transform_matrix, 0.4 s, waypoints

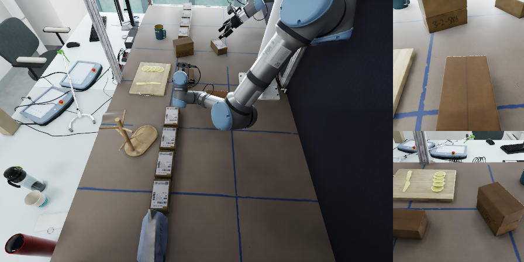R 290 -229 245, 72 -1 -69, -1 -100 0, 88. L 513 63 75, 0 -71 -70, -100 4 -4, 87. Camera 408 1111 1003, 1 -57 -82, -100 -3 1
right matrix: 0.690 -0.012 0.724 0.290 -0.011 -1.000 -0.006 -0.229 0.724 -0.003 -0.690 0.245; gripper: 0.088
left matrix: -0.062 -0.998 0.001 0.513 -0.703 0.043 -0.710 0.063 0.708 -0.045 -0.705 0.075; gripper: 0.087

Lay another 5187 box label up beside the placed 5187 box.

left matrix: -0.068 -0.982 0.174 0.508 -0.704 -0.076 -0.706 0.046 0.707 -0.170 -0.687 0.057; gripper: 0.088
